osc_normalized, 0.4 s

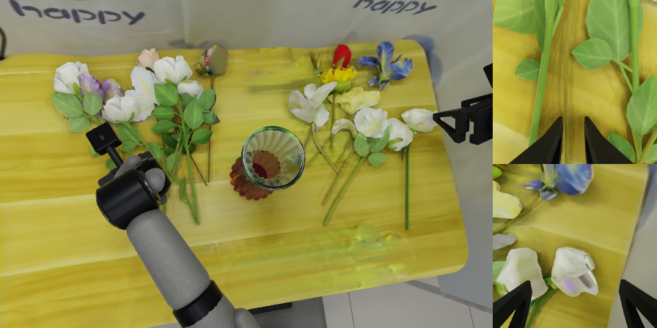R 547 -342 119, 49 14 -86, 28 -96 0, 74. L 507 318 17, 28 13 -95, 44 -90 1, 18. Camera 409 187 658, 14 -15 -98, -13 -98 13

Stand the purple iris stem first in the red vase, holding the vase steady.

[-0.005, -0.002, 0.004, 0.002, -0.007, 0.006, -0.64, -0.006, 0.018, -0.035, 0.006, 0.007, 0.004, 0.61]
